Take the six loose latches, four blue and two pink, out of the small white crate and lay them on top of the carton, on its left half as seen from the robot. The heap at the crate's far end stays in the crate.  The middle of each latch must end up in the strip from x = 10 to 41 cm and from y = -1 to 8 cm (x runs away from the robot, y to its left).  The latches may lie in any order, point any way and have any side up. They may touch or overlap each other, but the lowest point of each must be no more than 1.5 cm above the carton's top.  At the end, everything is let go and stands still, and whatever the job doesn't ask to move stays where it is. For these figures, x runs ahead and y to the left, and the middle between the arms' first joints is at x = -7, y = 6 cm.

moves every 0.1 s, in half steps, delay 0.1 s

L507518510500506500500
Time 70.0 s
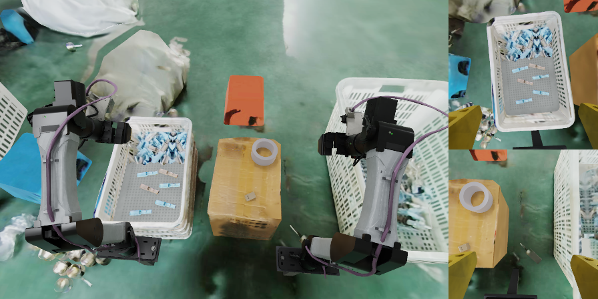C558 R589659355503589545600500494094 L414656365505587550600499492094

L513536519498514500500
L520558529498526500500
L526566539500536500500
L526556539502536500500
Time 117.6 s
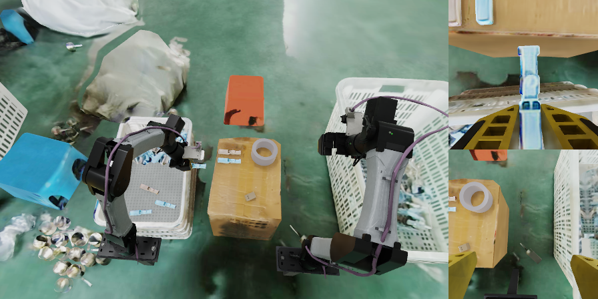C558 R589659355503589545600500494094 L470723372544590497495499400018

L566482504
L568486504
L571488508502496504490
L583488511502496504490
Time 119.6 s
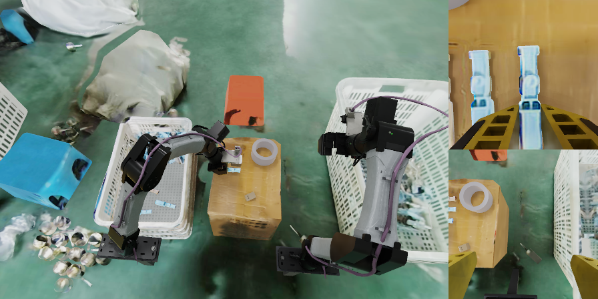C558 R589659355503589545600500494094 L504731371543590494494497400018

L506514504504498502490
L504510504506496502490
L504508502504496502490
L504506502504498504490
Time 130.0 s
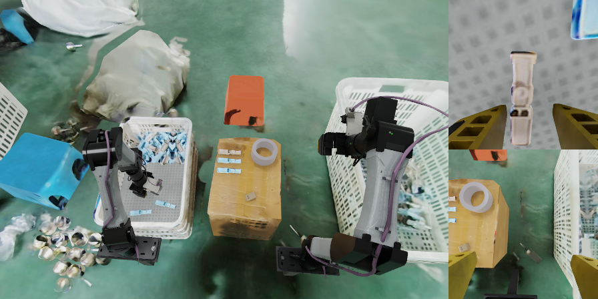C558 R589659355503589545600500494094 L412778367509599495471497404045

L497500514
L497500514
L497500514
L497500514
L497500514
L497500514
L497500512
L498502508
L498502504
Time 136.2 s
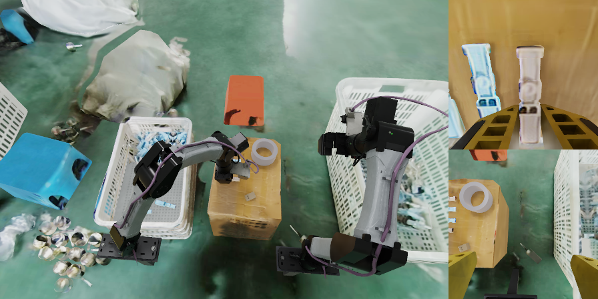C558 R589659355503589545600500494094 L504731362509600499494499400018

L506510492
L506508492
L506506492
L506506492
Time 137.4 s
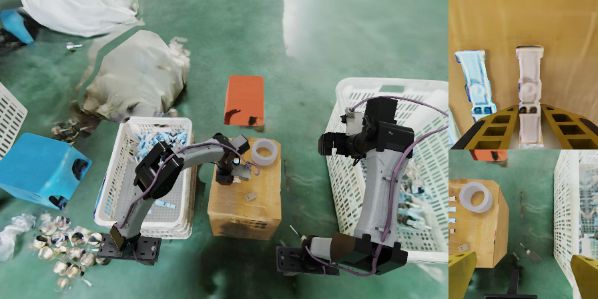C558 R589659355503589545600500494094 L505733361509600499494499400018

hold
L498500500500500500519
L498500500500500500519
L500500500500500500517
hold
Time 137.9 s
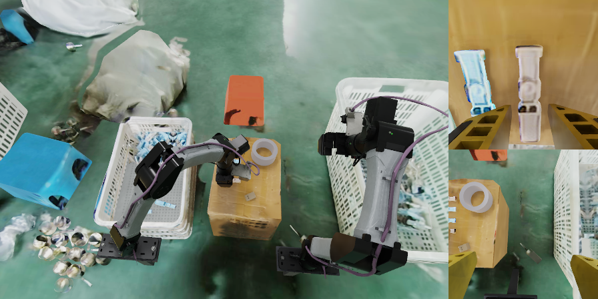C558 R589659355503589545600500494094 L505733361509600499495499400036

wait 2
L498478504
L496456508
L475422514
L457388521
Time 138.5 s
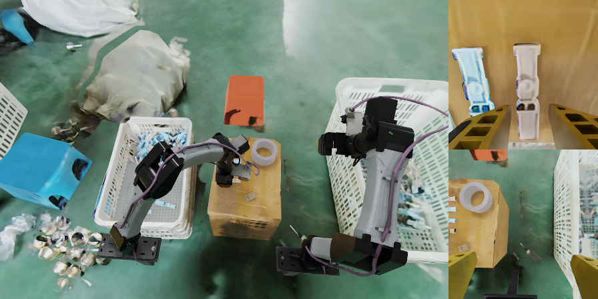C558 R589659355503589545600500494094 L504731360508600498495498400036

L431402512502502494500
L414418507503504490500
L405450494503508488500
L433474490501510490500
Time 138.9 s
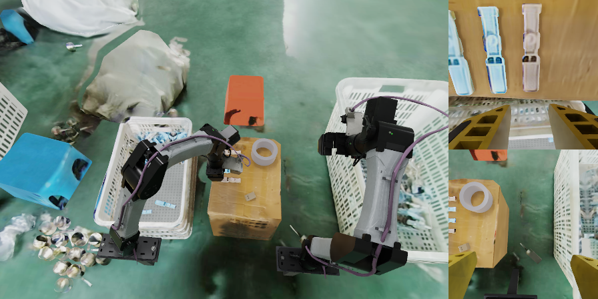C558 R589659355503589545600500494094 L494722362508600499496499400036

L446488493501512484500
L450492495503512480500
L433494492503512476500
L454486499505510478500
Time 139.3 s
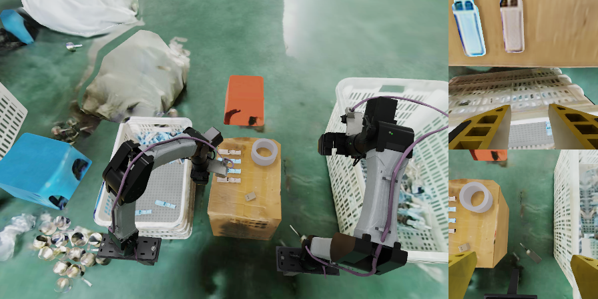C558 R589659355503589545600500494094 L480724359509599496494496400036

L458488500507512476500
L458494498506516474500
L441502491504516472500
L454496499505514476500
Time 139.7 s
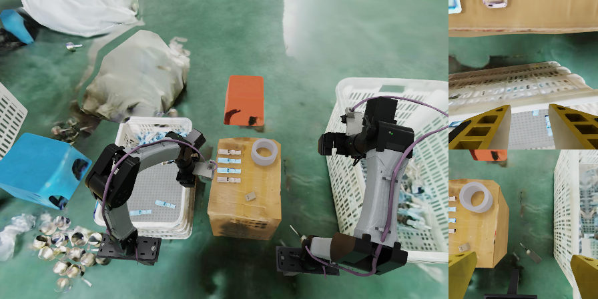C558 R589659355503589545600500494094 L469727357515599495491496400036

L460500500507514476506
L462504498506518474506
L447512489504518472500
L458504496505514476500
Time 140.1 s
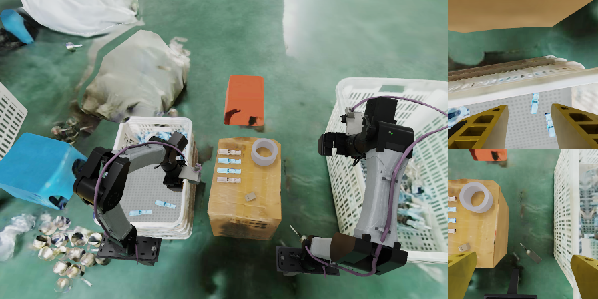C558 R589659355503589545600500494094 L458731355522597493488495401042

L464510498507516476500
L466518500508518473500
L453530493506518474500
L464520498505514478500
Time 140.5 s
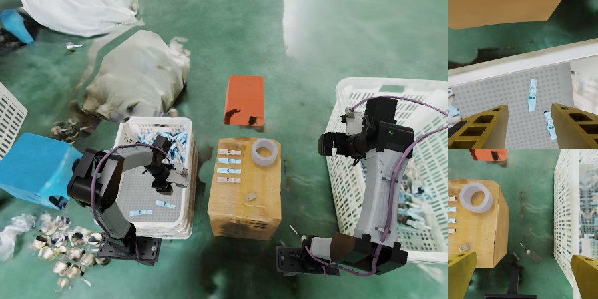C558 R589659355503589545600500494094 L447737353529595491484496401042

L474532500505516480500
L478546499505516480500
L469562492503516478500
L476546495503512482500
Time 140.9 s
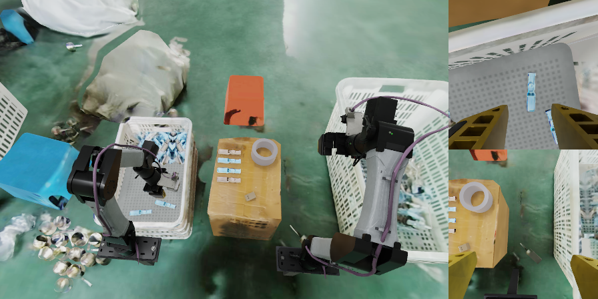C558 R589659355503589545600500494094 L441743352533594489480496402042

L484548505507512484500
L490552509509510483500
L488562505505508484500
L488560503505506488500
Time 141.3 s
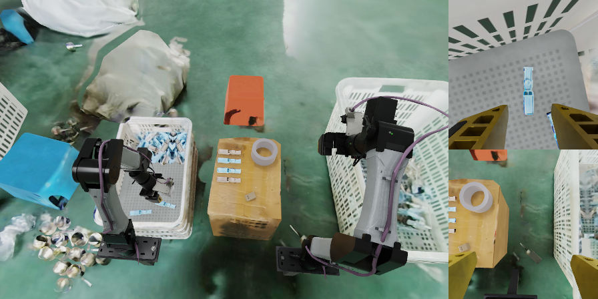C558 R589659355503589545600500494094 L436754351537592487477495403042

L494546508507506490500
L499534510509506489500
L501518510507504490500
L502514506505502490500
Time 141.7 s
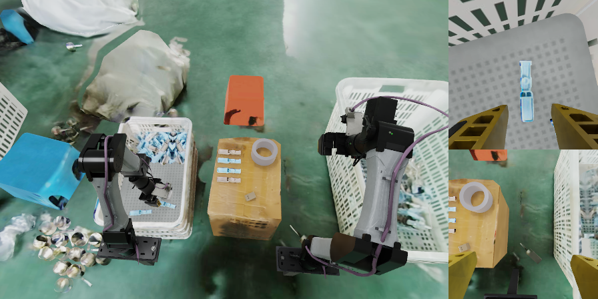C558 R589659355503589545600500494094 L434763350538592487475496403042

L504514504503502490500
L506514502502500492500
L506510500502500492500
L506508504502500492500
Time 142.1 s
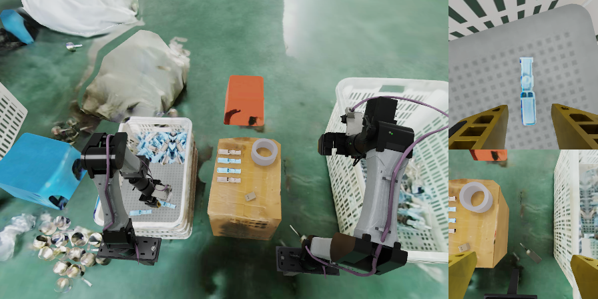C558 R589659355503589545600500494094 L433766351538592488474498403042

L504508502502500492500
L504508500500500492500
L504506502502500492500
L506504504502500492500
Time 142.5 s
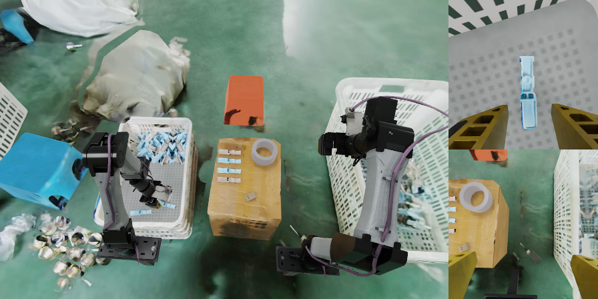C558 R589659355503589545600500494094 L433768350538592488474498403042

L506502504502500492500
L506498502500500492500
L506496502500500492500
L506494502500500492500
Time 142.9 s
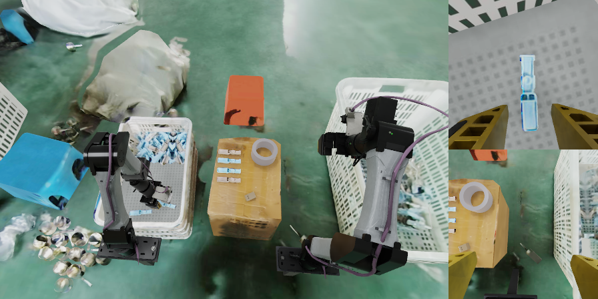C558 R589659355503589545600500494094 L433769351538592488475498403042

L506494502500500492500
L506494502500500492500
L506494502500500492500
L506494502500500492500
L506494502500500492500
L504494502500500494500
L504496498
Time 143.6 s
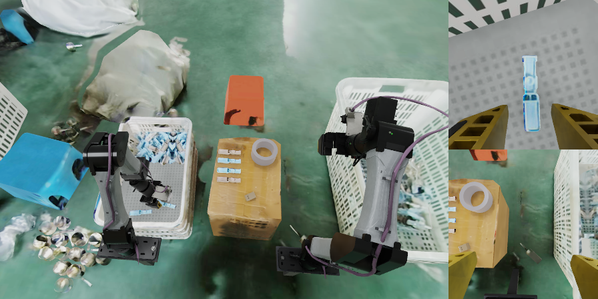C558 R589659355503589545600500494094 L433769351540591490475500403042

L504496496
L504498494
L502498494
L502498496
L502498494
L502498496
L502498494
L502498494
L500510494
L498522492
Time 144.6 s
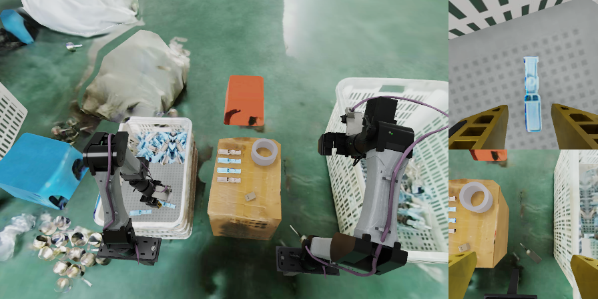C558 R589659355503589545600500494094 L433769351541591489474500403042

L498520494
L498520502
L498518508
L498520508
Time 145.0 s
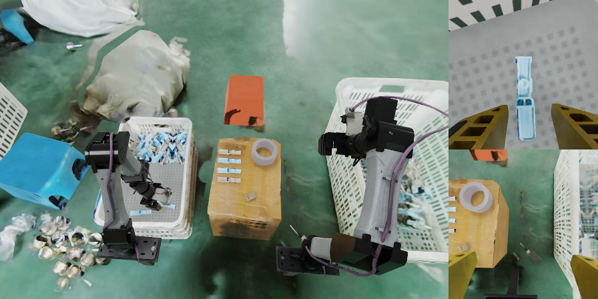C558 R589659355503589545600500494094 L433773350541590487475498403042

L498520506
L500518506
L500514508
L500514506
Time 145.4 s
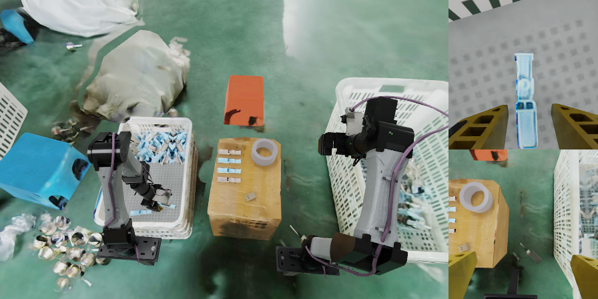C558 R589659355503589545600500494094 L433776350541590487475498403042

L500512506
L500508504
L500504504
L500500504
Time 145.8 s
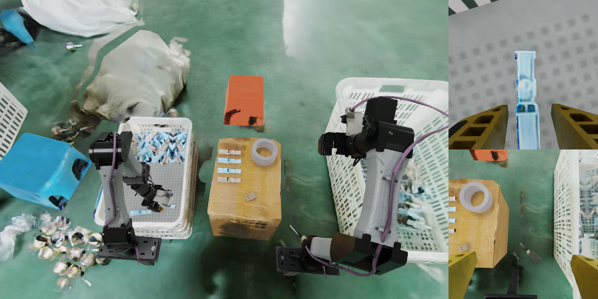C558 R589659355503589545600500494094 L433778350541590488475499403042

hold
hold
hold
L500500502500498500460
L500500502500498500460
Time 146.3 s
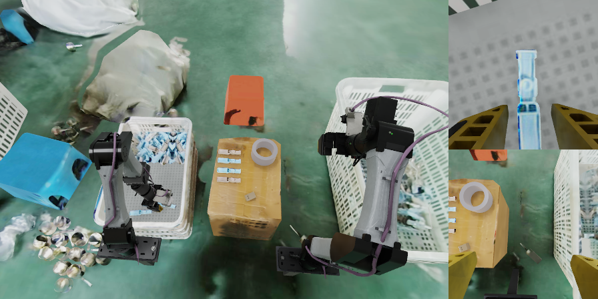C558 R589659355503589545600500494094 L433778350541591488474499403031

L500500502500498500480
L500500500500498500482
L500500500500498500482
L500500500500498500482
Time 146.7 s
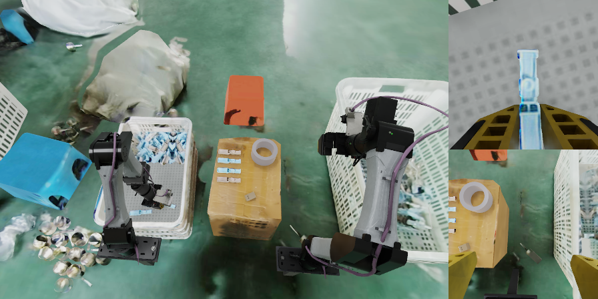C558 R589659355503589545600500494094 L433778351541591489474500403018

L500478498
L500458498
L504416496
L504378498
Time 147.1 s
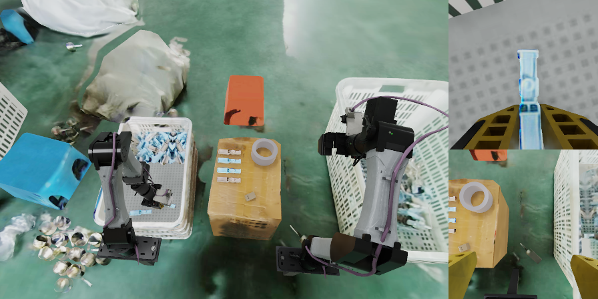C558 R589659355503589545600500494094 L433774351541591490475500403018

L510354493
L517350483492496498490
L528352468486492499490
L538356460482490497490
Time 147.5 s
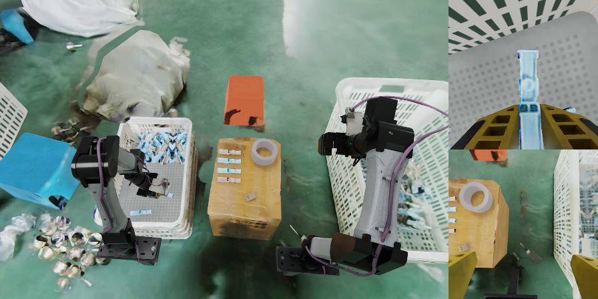C558 R589659355503589545600500494094 L433751355541591497476507403018

L560364462482488497490
L576372469484486497490
L589404473484484499490
L589432475486482499490
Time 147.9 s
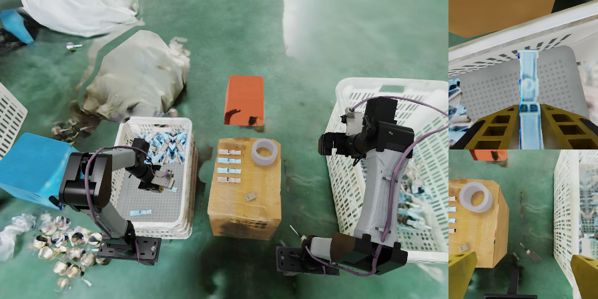C558 R589659355503589545600500494094 L442734353542591495478505403018

L585452481488480501490
L560466490492482500490
L562462502498482500490
L571462508502482498490
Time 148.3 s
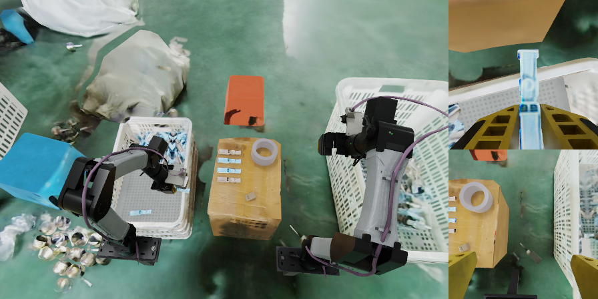C558 R589659355503589545600500494094 L455728349541591491481498402018

L585458509504484498490
L571462512506488498490
L569464520508484500490
L575468520508484500490
